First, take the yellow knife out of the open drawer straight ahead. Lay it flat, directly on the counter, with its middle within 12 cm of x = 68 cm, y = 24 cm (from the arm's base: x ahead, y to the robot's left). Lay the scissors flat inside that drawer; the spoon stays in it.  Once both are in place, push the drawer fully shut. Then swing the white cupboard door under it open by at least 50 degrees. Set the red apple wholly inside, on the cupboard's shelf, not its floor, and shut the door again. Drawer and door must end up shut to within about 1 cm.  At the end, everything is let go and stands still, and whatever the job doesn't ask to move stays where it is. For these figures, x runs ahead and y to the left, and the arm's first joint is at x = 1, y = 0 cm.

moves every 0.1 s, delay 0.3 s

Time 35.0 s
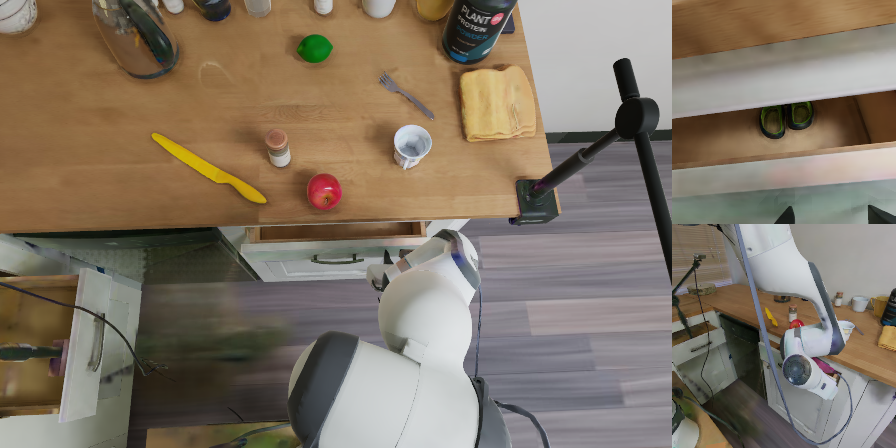C573 R540763312486576564599516502045e513614234

R496504528504500498500
R496504526504500498500
R496504525504500498500
R496504524504500499500
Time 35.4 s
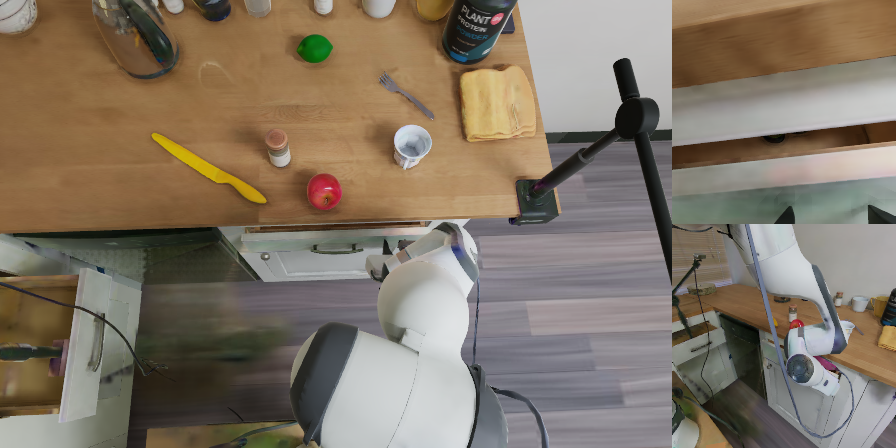C573 R539763318487573567599516503045e513616236

R496504524504500499500
R496504523504500499500
R496504522504500498500
R496504519503500498500
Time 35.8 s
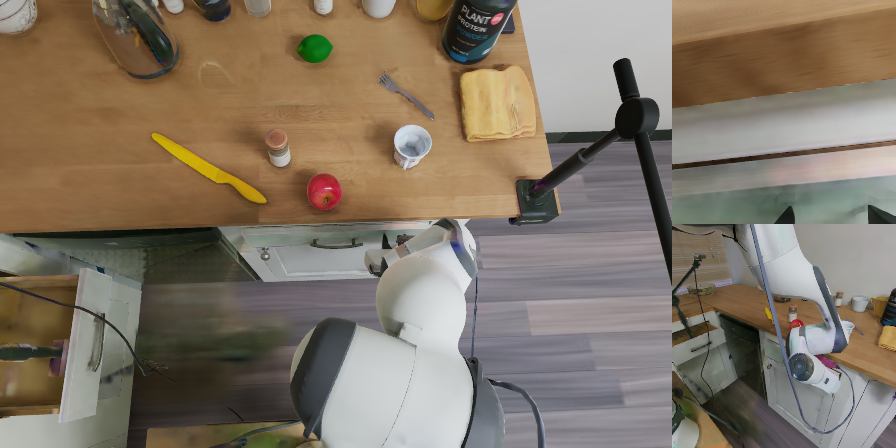C573 R539763321487572568599515502045e513617237

R496504516
R497504514
R498504512
R498504512
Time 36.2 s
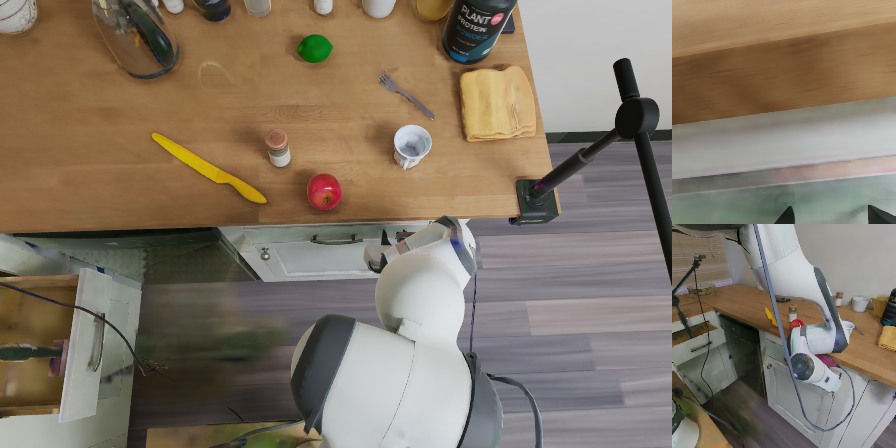C573 R539763324488571569599515502045e513618238

R498504510
R499504507
R500503504
R502501502
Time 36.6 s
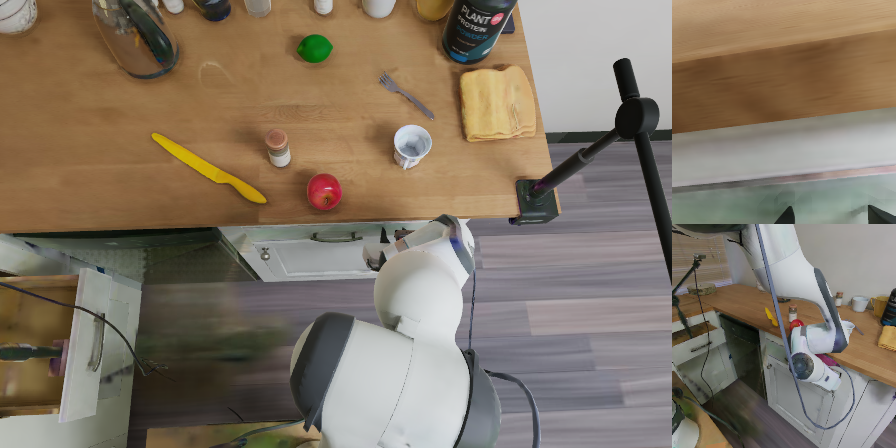C573 R538763326488570570599514503045e513619239

R502499502
R502498502
R502498502
R502498502
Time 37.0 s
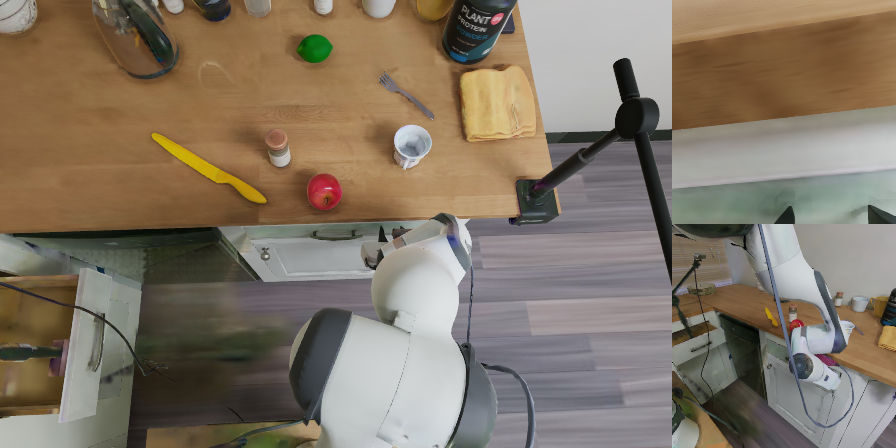C573 R538764326488570570599514503045e513620240

R502498502
R502498502
R502498502
R502498502
R494500490500500503500
R486503478500500505500
R477506466499500507500
R472508455498500508500
R468508450497500508500
R465506450497500509500
R462505456498500509500
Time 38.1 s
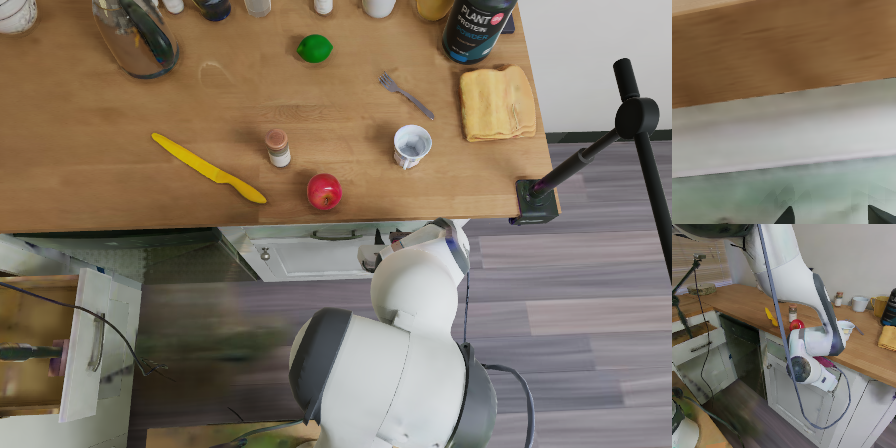C573 R533767323485569570598518504045e513620240

R458504461498500509500
R454505468498500509500
R452508473498500509500
R451511477498500509509
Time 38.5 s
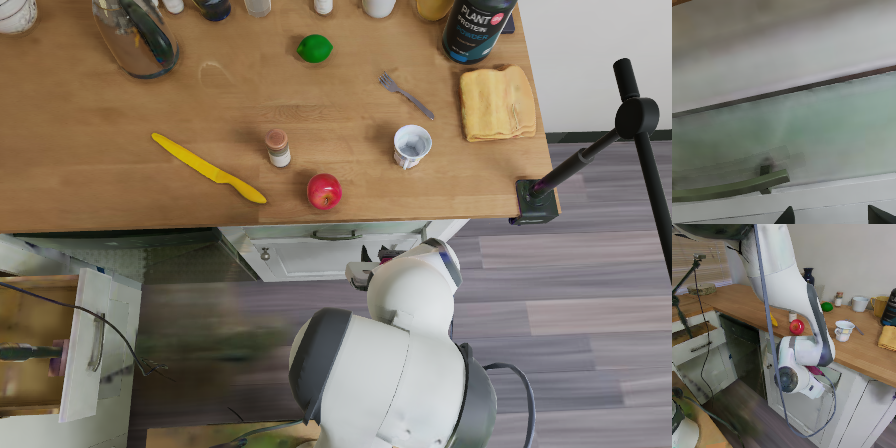C573 R523772313479569569596527503045e512620241

R452514479498499508509
R453517480497499508500
R454519481497499508500
R454519482497499509500
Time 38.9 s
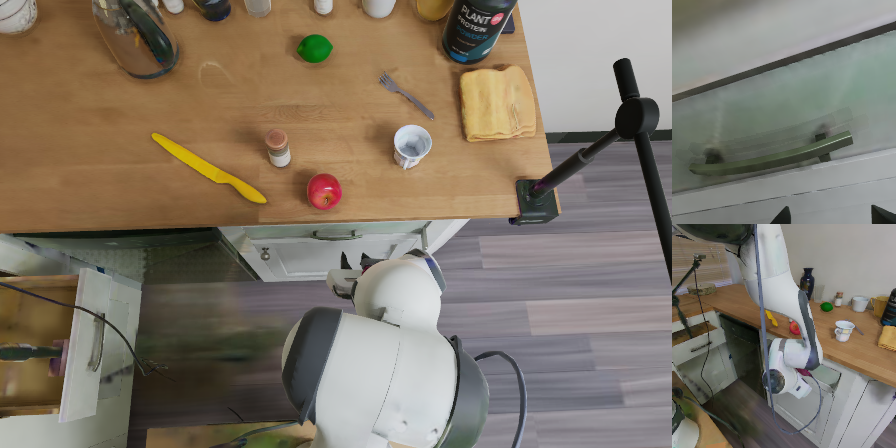C573 R509775311473567569594535503053e511621243

R455519482497499509500
R455519482497500509500
R456519484497500509500
R455519485497500509500
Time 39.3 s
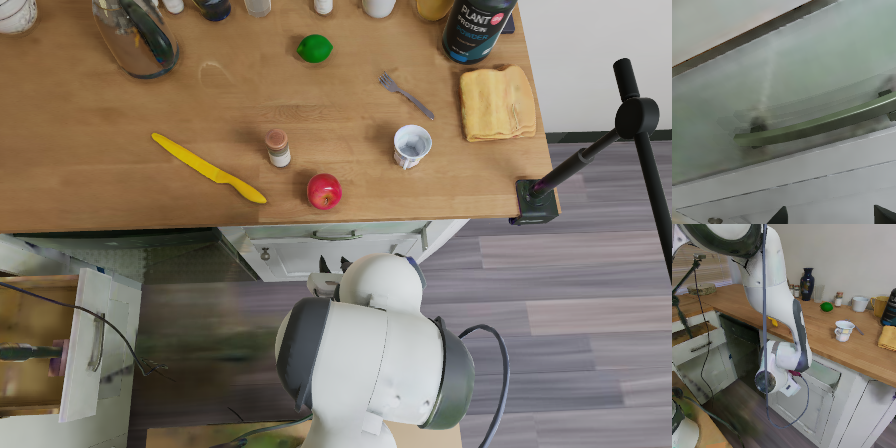C573 R496781309467565568591542504054e509625247

R455519486497500509500
R455520486497500509500
R455520486497500509500
R469514487497500507500
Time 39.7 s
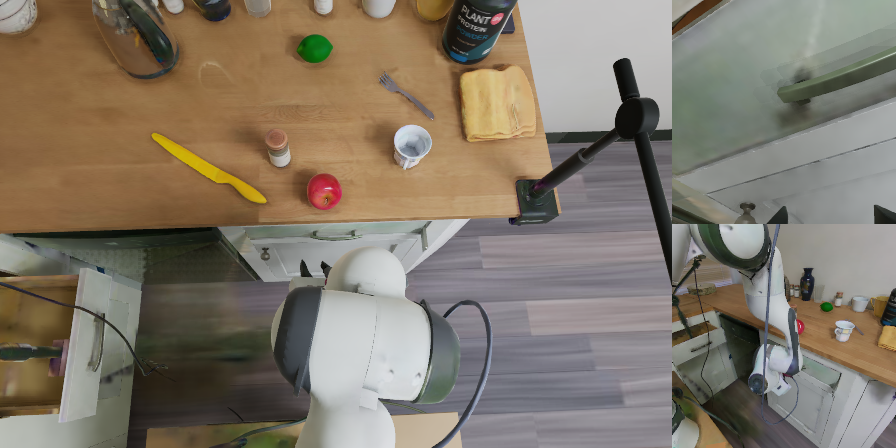C573 R482787308462563568587549504054e507631252

R472513488497500506500
R475510489497500506500
R474509489497500506500
R479506489497500506500
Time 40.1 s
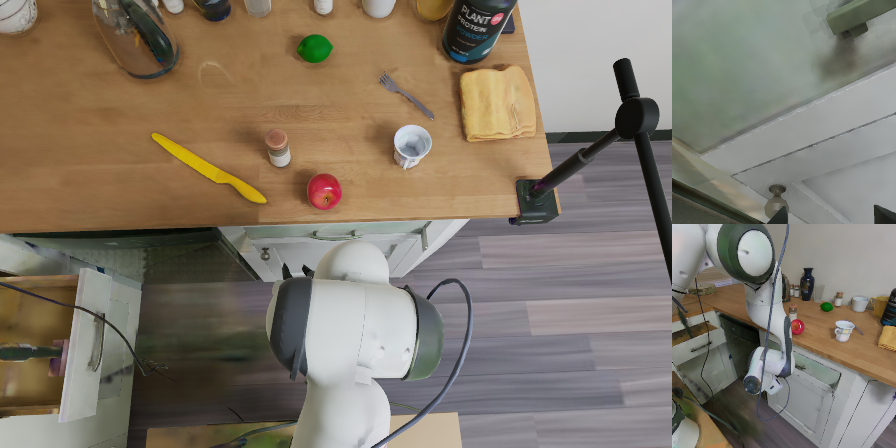C573 R471792307457560567584555504054e505636256

R481505489497500505500
R484504489497500505500
R485503489497500505500
R485502489497500505500
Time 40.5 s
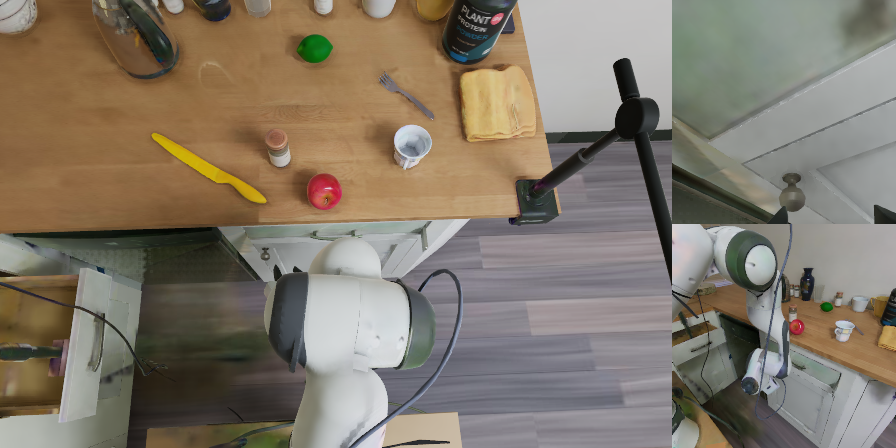C573 R465795306455559567582558504054e504640258

R486501489497500505500
R487501489497501505500
R487500489497501505500
R488500489497501504500
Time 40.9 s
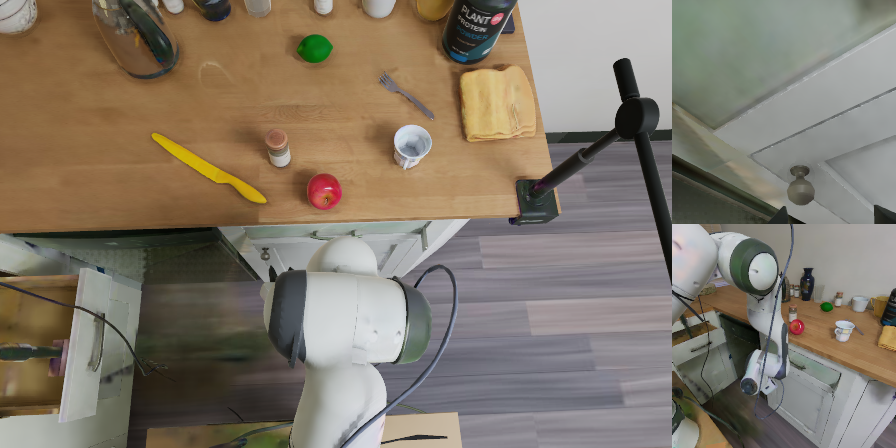C573 R462797306453558567580559504054e503643260

R490499490496500504500
R492497490497500503500
R495496490497500503500
R496496490497500503500e506496497
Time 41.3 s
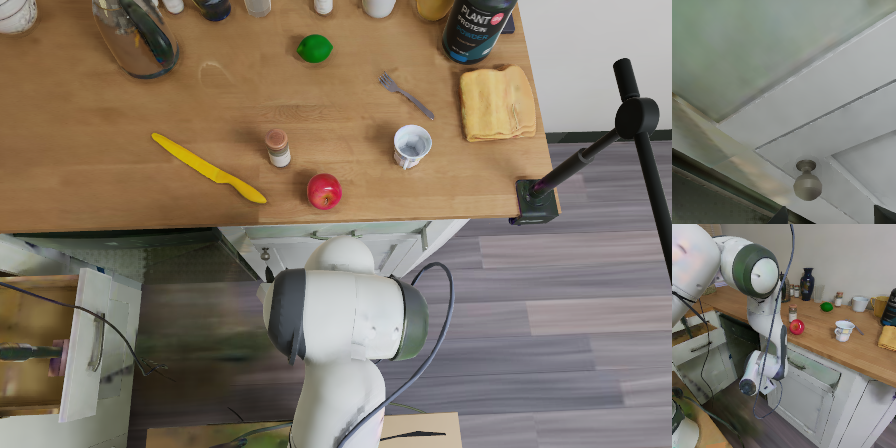C573 R460798306453557567580561504054e503644260

R496496489497500503500
R496496489497500503500
R497496490497500503500
R500496491497500502500
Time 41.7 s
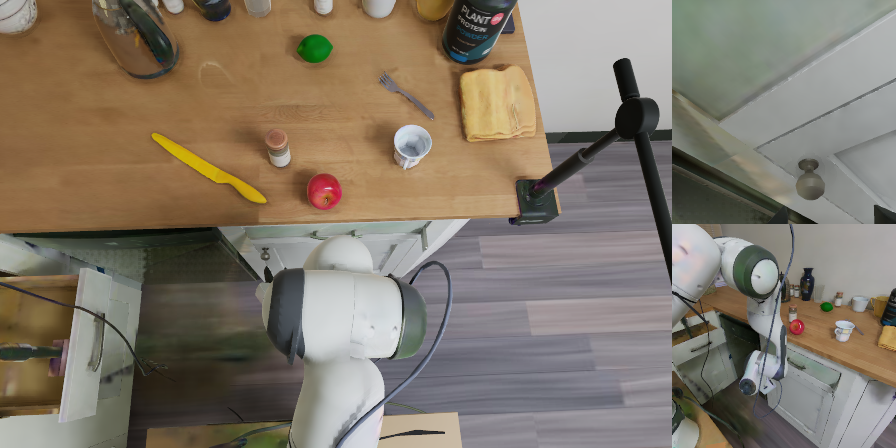C573 R459798306453557567579561504054e503645261

R501496494
R501496496
R500496499
R500496500
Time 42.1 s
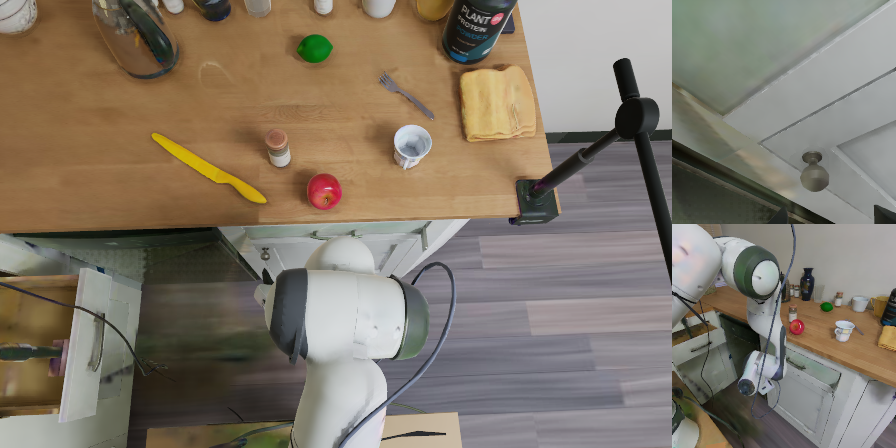C573 R458798304452558566578563502054e504645260

R499496500
R500497500
R500498500
hold
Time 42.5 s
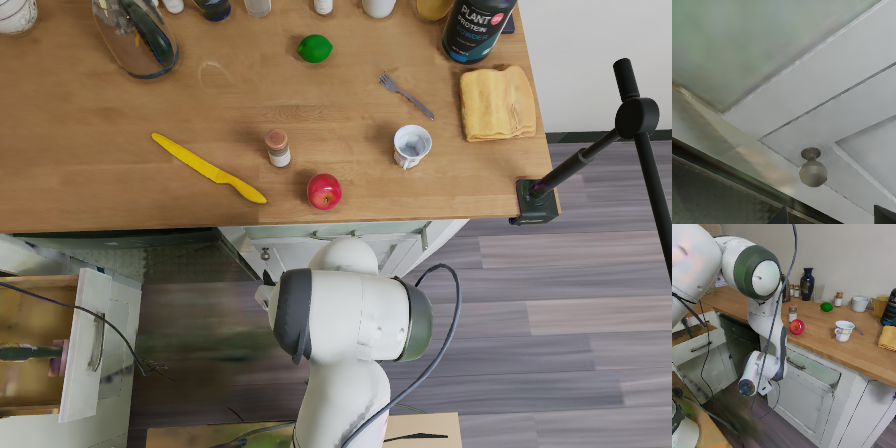C573 R458798304451558565578563502054e504644260

hold
hold
hold
R495506509
